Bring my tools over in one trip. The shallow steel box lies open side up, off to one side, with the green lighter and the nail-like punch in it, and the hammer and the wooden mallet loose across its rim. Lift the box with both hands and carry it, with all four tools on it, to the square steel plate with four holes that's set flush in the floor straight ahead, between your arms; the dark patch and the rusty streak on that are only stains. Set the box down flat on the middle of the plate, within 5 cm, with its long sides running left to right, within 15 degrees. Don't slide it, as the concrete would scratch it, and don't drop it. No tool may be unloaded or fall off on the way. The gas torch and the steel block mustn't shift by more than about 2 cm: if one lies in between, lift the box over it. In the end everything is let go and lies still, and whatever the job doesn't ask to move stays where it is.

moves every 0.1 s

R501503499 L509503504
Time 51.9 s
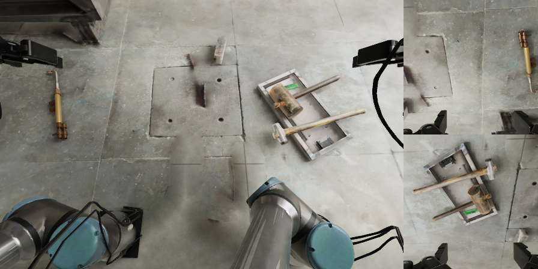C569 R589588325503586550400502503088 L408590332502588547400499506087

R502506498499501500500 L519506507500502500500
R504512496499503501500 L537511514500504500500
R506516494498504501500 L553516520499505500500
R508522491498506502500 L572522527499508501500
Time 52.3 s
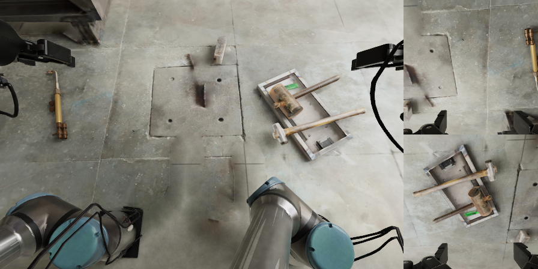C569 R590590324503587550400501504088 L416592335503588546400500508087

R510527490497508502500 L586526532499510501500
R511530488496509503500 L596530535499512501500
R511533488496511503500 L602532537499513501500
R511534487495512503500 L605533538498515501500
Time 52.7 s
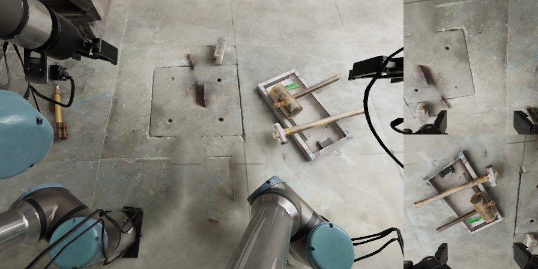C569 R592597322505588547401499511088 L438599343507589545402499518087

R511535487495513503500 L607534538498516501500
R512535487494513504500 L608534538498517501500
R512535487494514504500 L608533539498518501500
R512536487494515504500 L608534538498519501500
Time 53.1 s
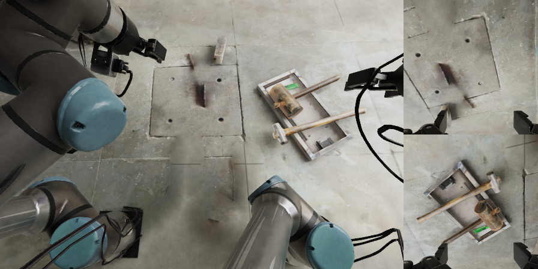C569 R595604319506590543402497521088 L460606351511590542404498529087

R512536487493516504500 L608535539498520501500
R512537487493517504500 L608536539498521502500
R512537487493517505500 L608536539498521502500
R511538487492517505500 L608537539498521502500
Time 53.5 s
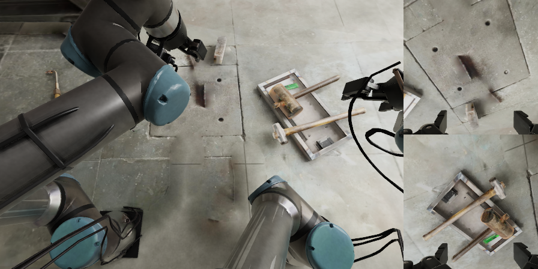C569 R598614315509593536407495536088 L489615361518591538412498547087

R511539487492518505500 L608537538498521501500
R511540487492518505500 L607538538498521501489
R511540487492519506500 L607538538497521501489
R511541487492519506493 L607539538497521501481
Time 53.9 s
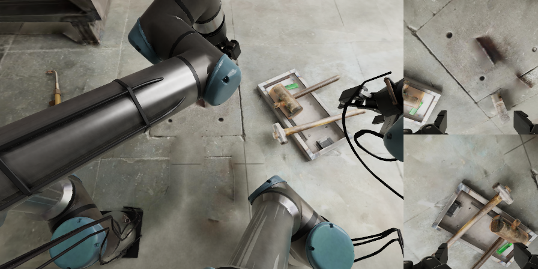C569 R600623312509596528413494550088 L515624370523592532421498561085

R511541487491520506493 L607540539497521501481
R511543487491520506485 L606542539498520501476
R511543486491521506485 L606543538498520501483
R511545487491521506480 L605544538498519501477
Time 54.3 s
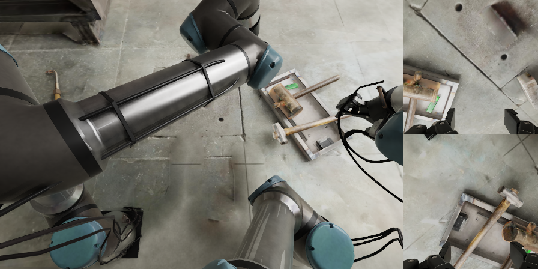C569 R603633309508598520423493564077 L541634379527593526433499574066

R510546487491521506482 L604546537498519501482
R511549487491521506478 L603548537498518501479
R510550487491521506480 L602550537498517501485
R510554487491521506479 L599554536498516501486
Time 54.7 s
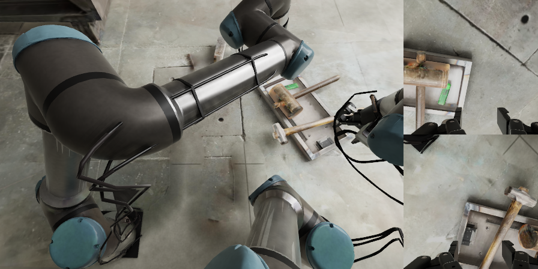C569 R605645306506599511436495577058 L566645388530593520445499583049

R510556487491521506481 L596557534498514501491
R509557489491520505486 L584558529499512501493
R507557490492518505489 L572558525499510501500
R505550493494514504500 L552551517499508501500
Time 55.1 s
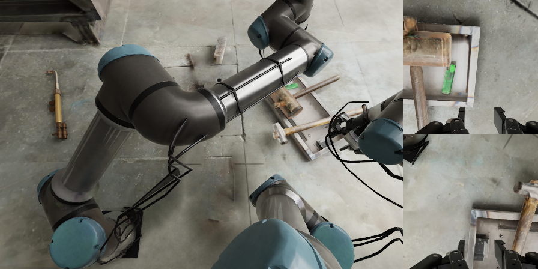C569 R607656304503600504448498586043 L585656394531594516453500588042

R503544495495511503500 L536544512499506501500
R502530496497508502500 L521531506500504500500
R501520498498505501500 L512520503
R501511498499503501500 L506512501
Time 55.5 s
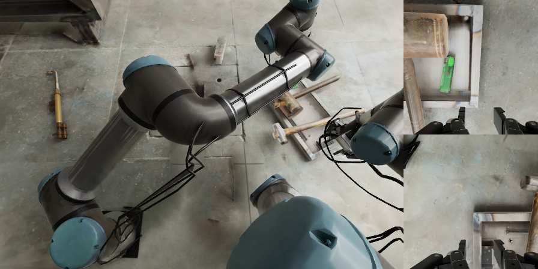C569 R608666302500600500456500590041 L593666397531594515457500590041

R500506499 L503506501
R500503499 L502503500
L501502500
hold
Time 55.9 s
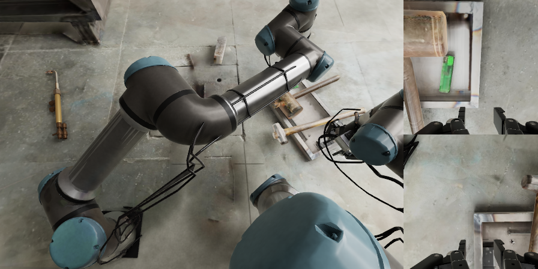C569 R608667302500600500457500590041 L594668397531594515457500591041

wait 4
R500506501 L500507499
R501513501 L500513498
R501528501 L501527499
R501540501 L500539499
R500546501 L500545500
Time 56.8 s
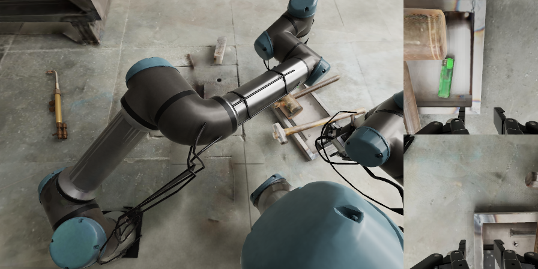C569 R609673302500600500458500591041 L594673397531594515458500591041

R500548500 L500547500
R499543500 L500542500
R499538500 L500536500
R499530500 L500529500
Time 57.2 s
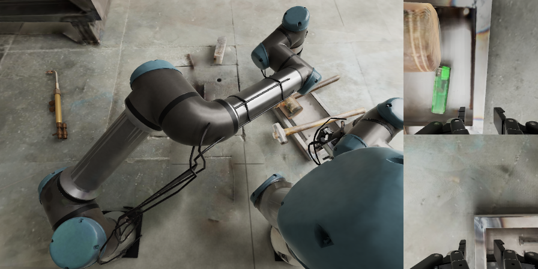C569 R609684302500600500458500591041 L594684397531594515458500591041

R499524500 L500523500
R499517500500500500492 L500516500500500500492
R499511500500500500492 L500511500500500500492
R500506500500500500484 L500506500500500500484
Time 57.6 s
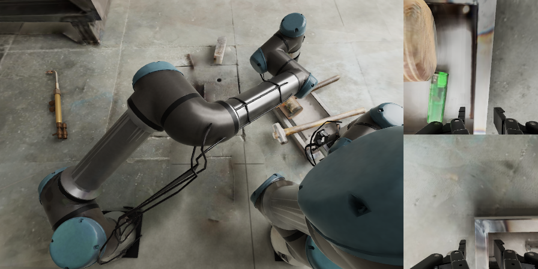C569 R609688302500600500458500591038 L594688397531594515458500591040

R500503500500500500484 L500503500500500500484
R500501500500500500485 L500501500500500500483
R500500500500500500487 L500500500500500500488
R500499500500500500489 L500499500500500500486
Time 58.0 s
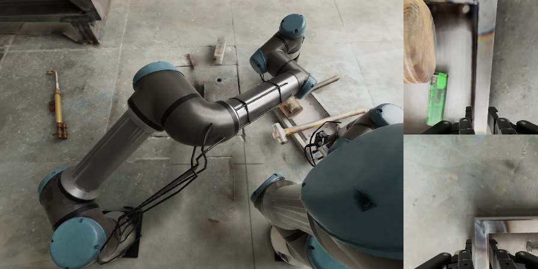C569 R608689302500600500458500591023 L594689397531594515458500591024

R500498500500500500491 L500498500500500500492
R500497500500500500479 L500497500500500500477
R500497500499500500480 L500497500500500500479
R500493500499500499481 L500493501500500500481
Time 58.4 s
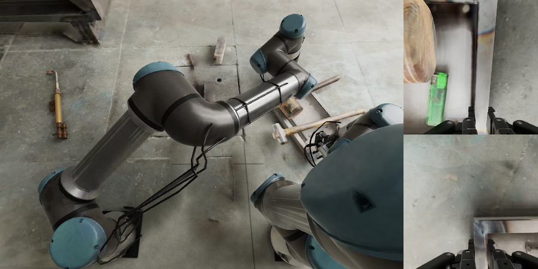C569 R608689302499600500458500591018 L594689396531594514458500591018

R501489500500500499481 L499488501500500500482
R501480500500500499481 L499479501500500500482
R502472501 L500470502500500500482
R502470501 L501465502
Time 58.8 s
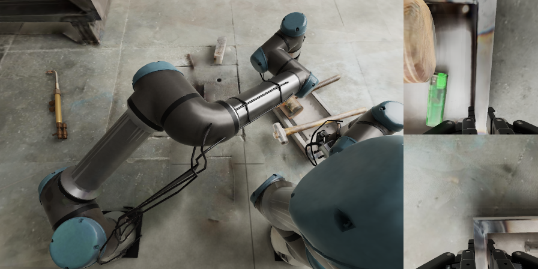C569 R608685302499600499458500591018 L594687396530594514458500591018

R502470502 L501463503
R502477501 L501471503
R501484501 L501478502
R501490501 L501484502
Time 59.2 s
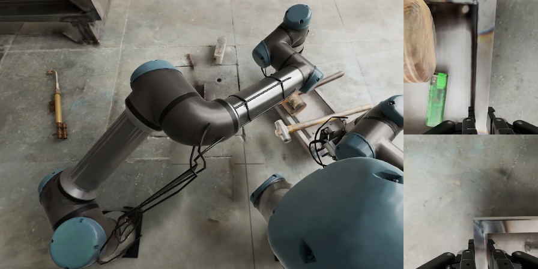C569 R608680302500600500458500591018 L594682396530594513458500591018

R501494501 L501487502
R502496501 L501489503
R502497501 L501490503
R502498501 L501491503
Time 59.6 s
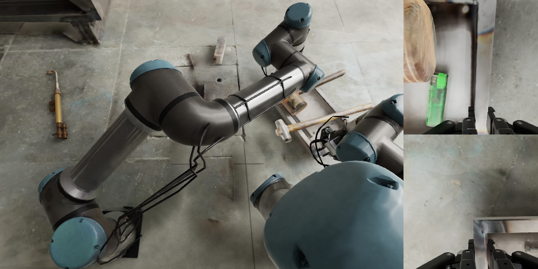C569 R608679302500600500458500591018 L594680396530594514458500591018

R501498501 L500492502
L500495502
L499498501
hold
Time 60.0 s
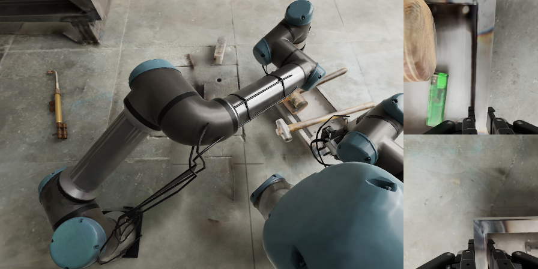C569 R609679303500600500458500591018 L594678396531594514458500591018

L499502501
L499502500
L499503500
L499503500
L499503500
L499503500
L499503500
L499503500
R499496499 L498498500
R499491500 L497493500
R495483501500498500490 L488485500500498501490
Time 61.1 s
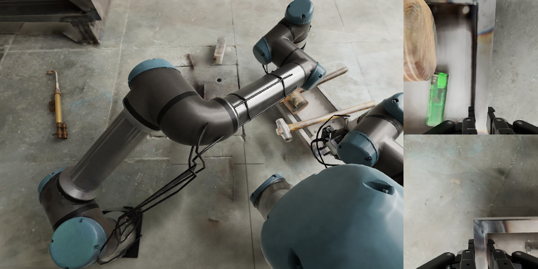C569 R608678303500600500458500591018 L594677396531594514458500591018

R492476502500496500490 L479479500500496501490
R487475504500494500490 L467478500500494501490
R483475505500492500490 L457479500500492501490
R480478507500491500490 L449482500500490500490
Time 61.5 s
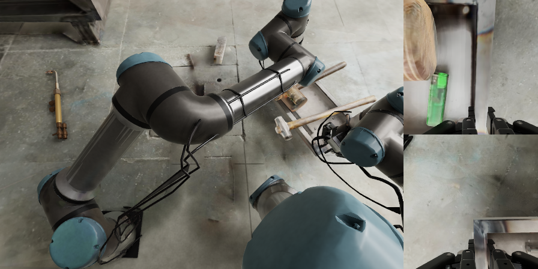C569 R606672304500600500454500589018 L588671397530594516454500589018

R477482508500490500490 L444486500500489500490
R476486509500489500490 L441490500500489500490
R475489509500489500490 L439493499500489500490
R475492510500488500490 L438495499500489501490
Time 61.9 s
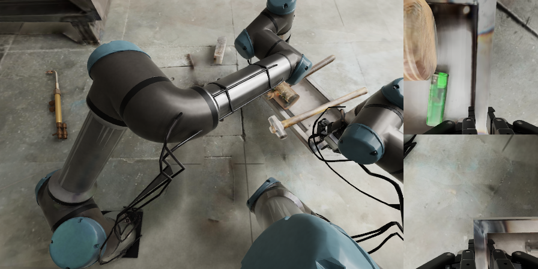C569 R601668305500600500447500585018 L576667397530594518447500585018

R475493510500488500490 L438497498500488501490
R474495511499488500490 L437499498500488501490
R474496511499488500490 L437500497500488501490
R474498512499488500490 L437502497500488500490
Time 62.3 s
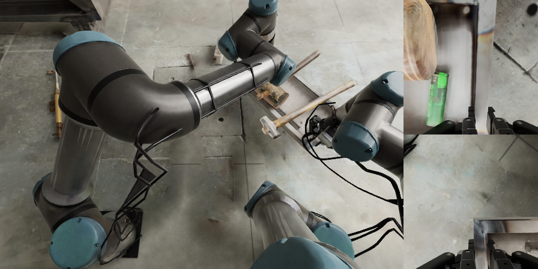C569 R595666308500600500439500579018 L561665397527594521439500580018

R474499512499488500490 L437503496500488500490
R473500513500488500490 L437503496500488500490
R473501513500488500490 L438503495499488501490
R473501514500488500490 L438504495499488501490
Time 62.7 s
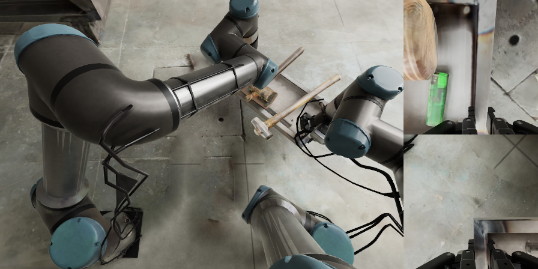C569 R588666312500600500431500572018 L545665396525594524431500572018

R473501514500488500490 L437504495499488501490
R472501515500488500490 L437504494500488501490
R472501515500488500490 L437504494500488500490
R471501516500488500490 L437504493500488500490
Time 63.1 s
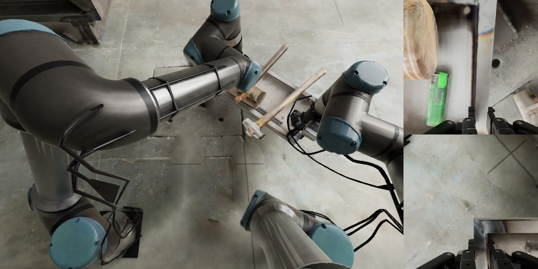C569 R582666315500600500425500566018 L532665396523594526425500566018

R471501516500488500490 L437504493500488500490
R471501517500488500490 L437504492500488501490
R470501517500488500490 L437504492500488501490
R470501518500488500490 L437504491500488501490
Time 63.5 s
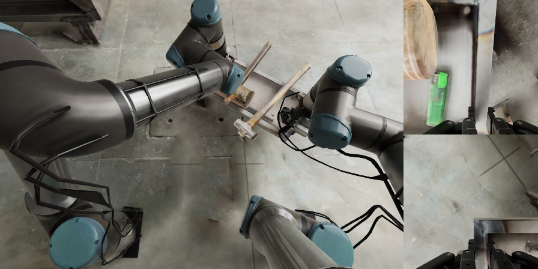C569 R574666320500600500418500557018 L515665394520594528418500557018

R469501518500488500490 L437504491500488501490
R469501519500488500490 L437504490500487501490
R468501520500488500490 L437504490499487501490
R468501520500488500490 L438505490499487501490
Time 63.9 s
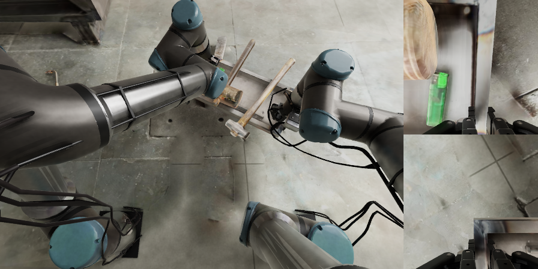C569 R567666324500600500412500548018 L501664392517594530413500549018

R467501521499488500490 L438505489499487501490
R467501521499487500490 L438505489500487500490
R466501521500487500490 L438505488500487500490
R465502522500487500490 L438505488500487500490
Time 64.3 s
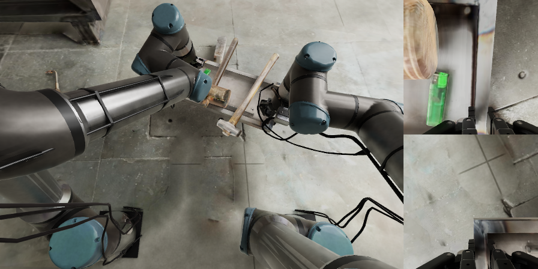C569 R559666330500600500408500539018 L486665390514594532408500539018

R465503522500487500490 L438506487500487501490
R464504523500487500490 L438507487499487501490
R463506523500487500490 L438508486499487501490
R462508524500487500490 L439511486499487501490
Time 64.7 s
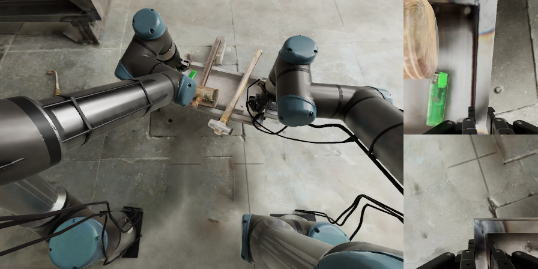C569 R550667335500600500404500529018 L471665388510594533404500529018

R462510524500487500490 L439513485499487501490
R462513524500487500490 L440517485500487501490
R462517524500487500490 L441520485500487500490
R464525522500488500490 L446528486500488500490
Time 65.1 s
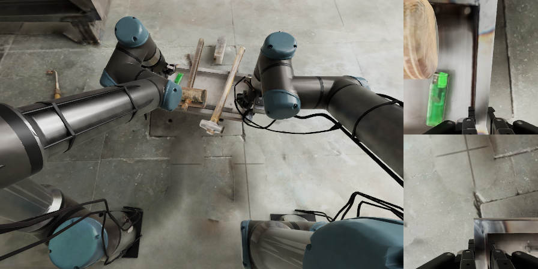C569 R541669341500600500402500518018 L457668385507594534402500518018

R467532521500489500490 L451535487499489500490
R475539515500492500490 L464541490499492501490
R483543510500495500490 L475546492499495501490
R490541505 L485544494499497501490
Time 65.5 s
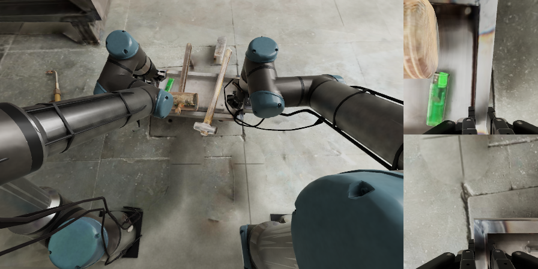C569 R535676345500600500401500511018 L448674383505594535401501512018

R495537502 L492541496
R498530501 L496535496
R499525500 L498530497
R500520500 L498524497
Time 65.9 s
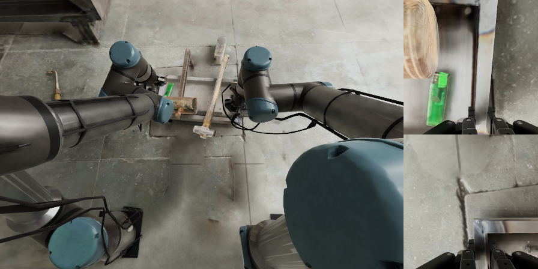C569 R534684346500600500401500510018 L447682383504594535401500510018

R500516499 L498520497
R500511499 L499516497
R500508499 L499512497
R500505499 L499509497
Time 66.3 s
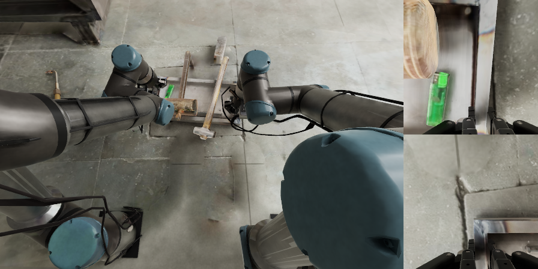C569 R534688346500600500401500510018 L447686383504594535401500510018

R500503499 L499508497
R500502499 L499507497
R500502499 L499506497
R500502499 L499505497
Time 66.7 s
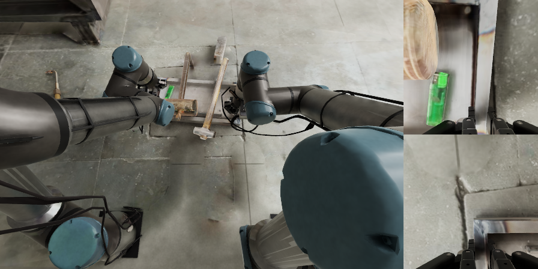C569 R534688346500600500401500510018 L447687382504594534401500510018

L499503498
hold
hold
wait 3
R500500500
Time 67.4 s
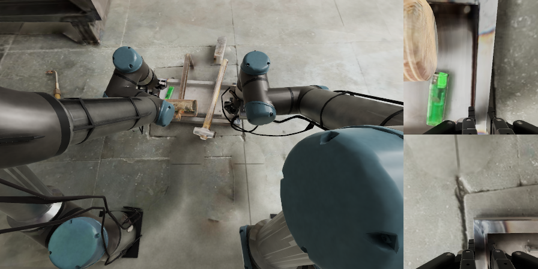C569 R534688346500600500401500510018 L446688382504594534401500510018

L500500500500500500514
R500501500
R500501500500500500514
R500500500
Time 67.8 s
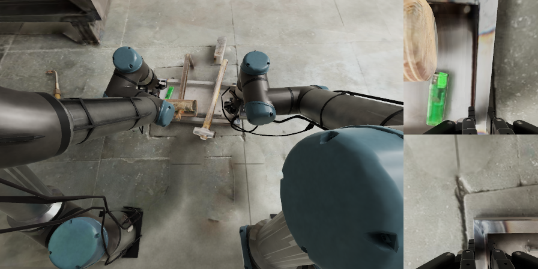C569 R534688346500600500401500510018 L446688382503594534401500510024

R500499500500500500523 L500498500500500500523
R500499500500500500523 L500498499500500500510
R500498500500500500519 L500497499500500500510
R500497500500500500508 L500496499500500500510
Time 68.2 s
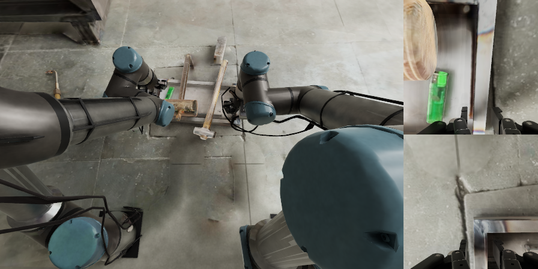C569 R534688346500600500401500510040 L446687382503594534401500510038

R500489500 L500489499500500500506
R500483499 L500483500
R499467499 L501467500
R499454499 L501453501
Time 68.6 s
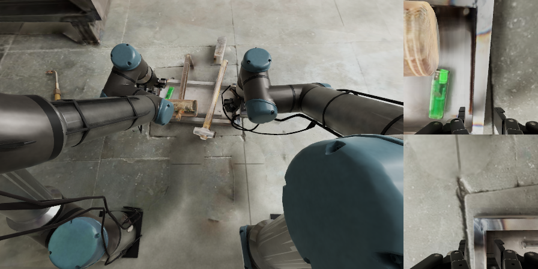C569 R534684346500600500401500510041 L446684382503594534400500510041

R499438500 L501438501
R499427499 L501426500
R500424499499500500538 L501424500500500500538
R500425499499500500538 L501424499500500500538
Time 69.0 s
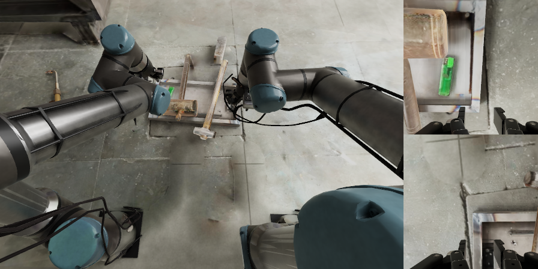C569 R534669346500600500401500510041 L446668382503594534400500510041

R500437499499500500540 L500437499500500500540
R500449499500500500540 L500449499500501500540
R500466499500500500534 L501465499500501500539
R500479499500500500519 L501478500500501500525
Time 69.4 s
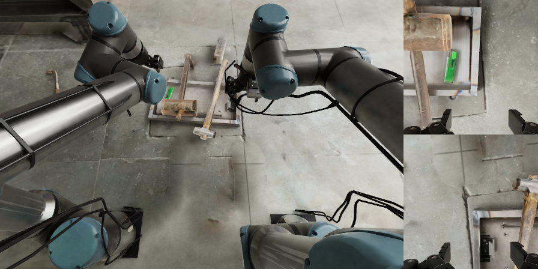C569 R534656346500600500401500510081 L446656382503594534401500510077

R500489499500500500507 L501488500500500500511
R500494499500500500506 L501493500500500500506
R500497499 L501496500
R499498499 L501498500
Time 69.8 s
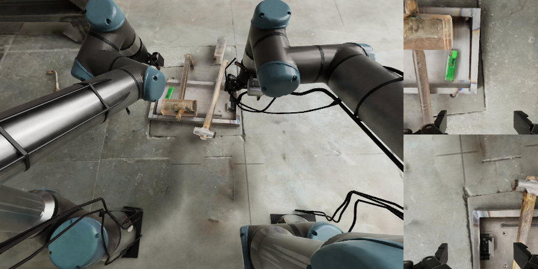C569 R534654346500600500401500510087 L446653382503594534401500510087

hold
hold
hold
hold
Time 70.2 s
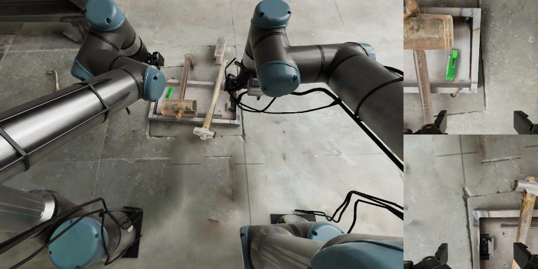C569 R534653346500600500401500510087 L446653382503594534401500510087

hold
hold
hold
hold
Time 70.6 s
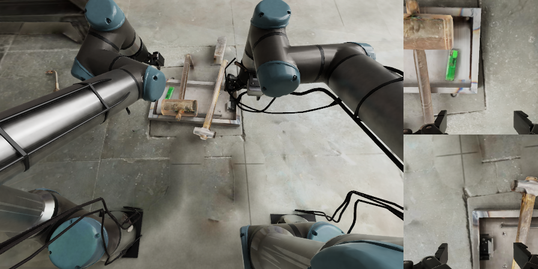C569 R534653346500600500401500510087 L446653382503594534401500510087

hold
hold
hold
hold
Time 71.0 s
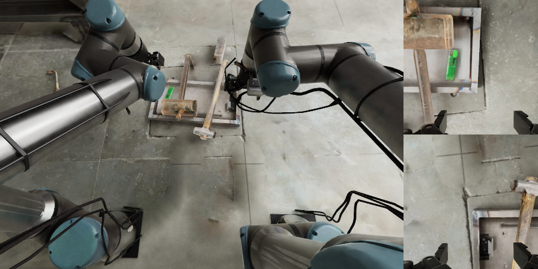C569 R534653346500600500401500510087 L446653382503594534401500510087

done
